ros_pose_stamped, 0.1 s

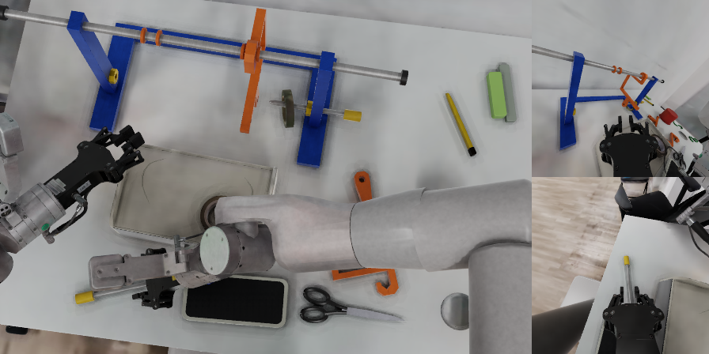R 213 217 48, -17 61 -77, 96 29 1, 26. L 406 247 163, 77 -61 -18, -47 -74 48, 18. Camera 129 14 1100, 25 3 -97, 13 -99 0
right_pose: {position: {x: 0.2126, y: 0.2170, z: 0.0484}, orientation: {x: -0.560, y: -0.757, z: -0.206, w: 0.266}}
right_gripper: {position: 0.0259}
left_pose: {position: {x: 0.4064, y: 0.2474, z: 0.1630}, orientation: {x: 0.766, y: -0.063, z: 0.533, w: 0.354}}
left_gripper: {position: 0.0176}

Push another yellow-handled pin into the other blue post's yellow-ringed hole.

right_pose: {position: {x: 0.2122, y: 0.2178, z: 0.0485}, orientation: {x: -0.564, y: -0.752, z: -0.206, w: 0.271}}
right_gripper: {position: 0.0267}
left_pose: {position: {x: 0.4065, y: 0.2472, z: 0.1633}, orientation: {x: 0.765, y: -0.063, z: 0.534, w: 0.355}}
left_gripper: {position: 0.0165}
